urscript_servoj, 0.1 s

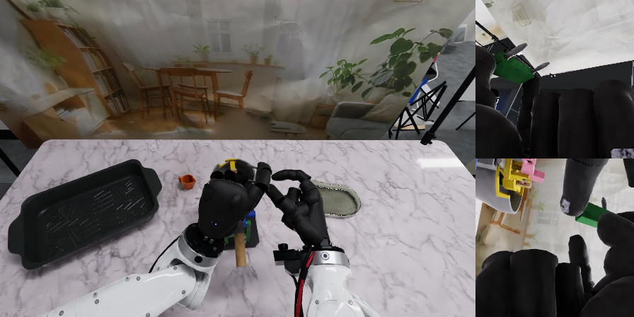R joints 74 57 -125 -125 5 4 -47, 400 -82 310, 48 76 43, -87 40 27, 24, tips -17 -131 185, -2 -166 194, -24 -135 99, -2 -129 88, 10 -129 84. L joints 70 -59 -24 -98 85 43 46, 407 -52 317, 67 -72 -20, 24 -4 97, 38, tips -21 129 201, -6 174 192, -23 135 90, -9 132 79, 7 126 76. Camera 96 -11 705, 68 0 -73, 0 -100 1
servoj([1.2894, 0.9869, -2.1818, -2.1755, 0.0820, 0.0699, -0.8229]) # right
rq_move(191) # right
set_thumb([-0.017, -0.131, 0.185]) # right
set_index([-0.002, -0.166, 0.194]) # right
set_middle([-0.024, -0.135, 0.099]) # right
set_ring([-0.002, -0.129, 0.088]) # right
set_little([0.010, -0.129, 0.084]) # right
servoj([1.2166, -1.0380, -0.4259, -1.7136, 1.4808, 0.7567, 0.7952]) # left
rq_move(150) # left
set_thumb([-0.021, 0.129, 0.201]) # left
set_index([-0.006, 0.174, 0.192]) # left
set_middle([-0.023, 0.135, 0.090]) # left
set_ring([-0.009, 0.132, 0.079]) # left
set_little([0.007, 0.126, 0.076]) # left

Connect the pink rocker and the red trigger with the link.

servoj([1.3131, 1.0041, -2.1938, -2.1682, 0.0806, 0.0887, -0.8166]) # right
rq_move(184) # right
set_thumb([-0.016, -0.132, 0.185]) # right
set_index([-0.001, -0.166, 0.193]) # right
rq_move(189) # left
set_index([-0.006, 0.175, 0.193]) # left
